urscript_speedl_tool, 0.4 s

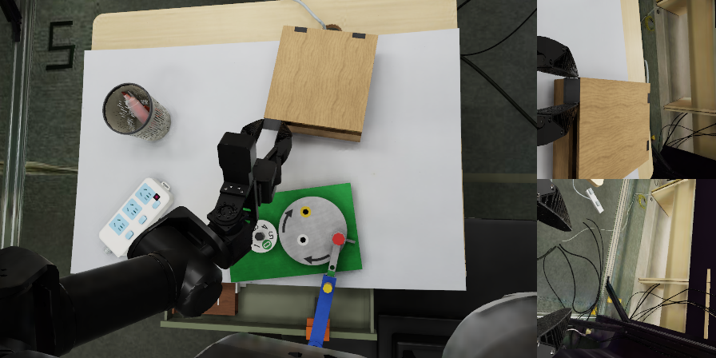R 560 670 323, -20 57 80, 97 0 24, 92. L -125 773 180, 15 61 77, 98 0 -19, 32. Camera 865, -17 98 10, 99 17 0

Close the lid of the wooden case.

speedl(in_tool([0.000, 0.000, 0.000, 0.00, 0.00, 0.00]), a=5) # right
rq_move(0) # right
speedl(in_tool([-0.024, 0.000, 0.016, 0.00, 0.00, 0.00]), a=5) # left
rq_move(206) # left
